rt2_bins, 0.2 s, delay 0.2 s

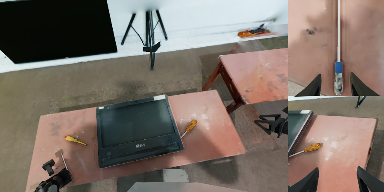R 390 -503 229, 57 58 -58, 50 -81 -32, 55. L 149 480 47, 28 18 -94, 56 -83 0, 41. Base. Camera 162 62 898, 47 0 -88, 0 -100 0

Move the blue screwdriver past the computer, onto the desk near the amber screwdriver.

0 128 128 128 128 128 128 99 127 122 125 127 127 128 138 128 128 128
